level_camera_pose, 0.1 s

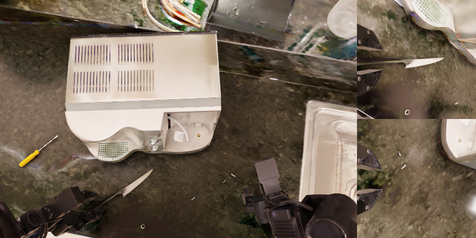R 208 1062 124, -7 93 36, 96 -4 27, 33. L -230 1106 95, 47 83 29, 53 0 -85, 34. Camera 1138, 0 96 30, 100 0 0
R552765281493593536596496527033 L442776274547583529553500415034

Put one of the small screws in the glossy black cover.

R548766287493596526588494547033 L440768271547583529552500415034
